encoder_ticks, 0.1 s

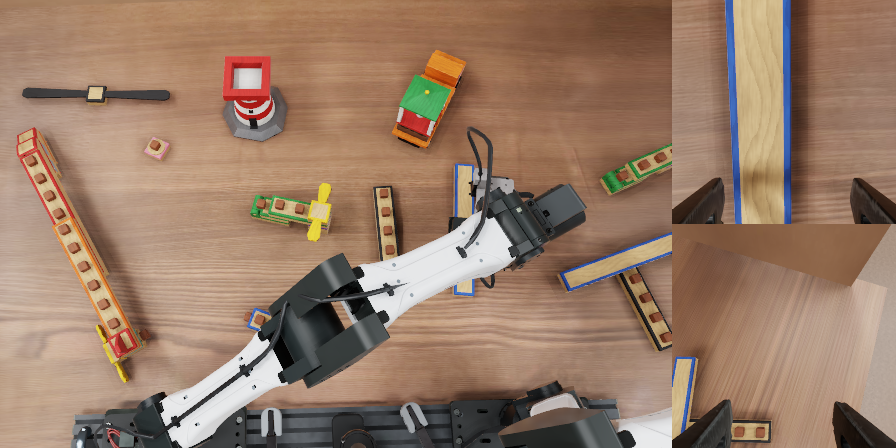R joints -70 65 70 -55 0 0, 100 -535 266, 20 -61 -77, -95 -32 1, 48. L joints -64 143 126 -62 -13 -56, 269 -209 41, 28 -7 -96, -12 -99 3, 61. Camera 27 25 885, 31 -2 -95, -3 -100 1
1254,2788,2846,1423,2053,2051,48,1318,3676,3480,1346,1903,1413,61

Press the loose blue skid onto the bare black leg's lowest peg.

1254,2788,2846,1423,2053,2051,49,1332,3683,3447,1363,1911,1422,61
